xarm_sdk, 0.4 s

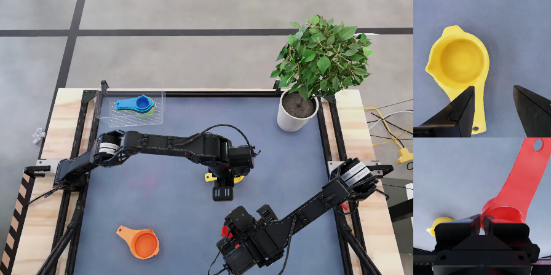R -148 -90 87, 40 25 -88, -60 80 -4, 4. L -1 -59 98, 0 -28 -96, -100 1 0, 32. Camera -287 13 1027, 42 -1 -91, 0 -100 1
right.set_servo_cartesian([-148.0, -89.9, 86.6, -177.1, 27.8, -141.4])
right.set_gripper_position(39)
left.set_servo_cartesian([-1.1, -59.5, 98.2, -179.9, -16.1, -90.7])
left.set_gripper_position(339)

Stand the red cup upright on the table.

right.set_servo_cartesian([-147.9, -90.0, 86.7, -177.2, 27.7, -141.4])
right.set_gripper_position(0)
left.set_servo_cartesian([0.6, -89.2, 76.7, -180.5, -19.5, -88.5])
left.set_gripper_position(342)
